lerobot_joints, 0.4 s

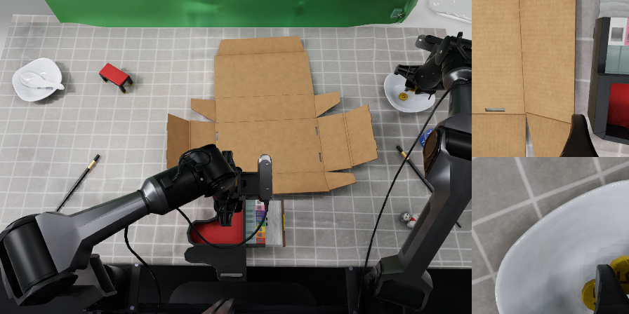R joints -17 132 -111 1 60 4, 496 -445 35, 21 -7 -97, -36 -93 -1, 21. L joints -59 91 -70 0 65 33, 180 24 127, 8 -12 -99, -100 0 -8, 36. Camera 2 2 856, 34 2 -94, 2 -100 -2
{"right_j1.pos": -17.3, "right_j2.pos": 132.1, "right_j3.pos": -111.2, "right_j4.pos": 1.1, "right_j5.pos": 60.0, "right_j6.pos": 4.0, "right_grip.pos": 21, "left_j1.pos": -58.6, "left_j2.pos": 91.1, "left_j3.pos": -70.4, "left_j4.pos": 0.5, "left_j5.pos": 64.9, "left_j6.pos": 33.2, "left_grip.pos": 36}

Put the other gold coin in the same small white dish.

{"right_j1.pos": -17.1, "right_j2.pos": 132.3, "right_j3.pos": -110.6, "right_j4.pos": 1.3, "right_j5.pos": 59.4, "right_j6.pos": 4.0, "right_grip.pos": 10, "left_j1.pos": -58.6, "left_j2.pos": 91.1, "left_j3.pos": -70.4, "left_j4.pos": 0.5, "left_j5.pos": 64.9, "left_j6.pos": 33.2, "left_grip.pos": 36}
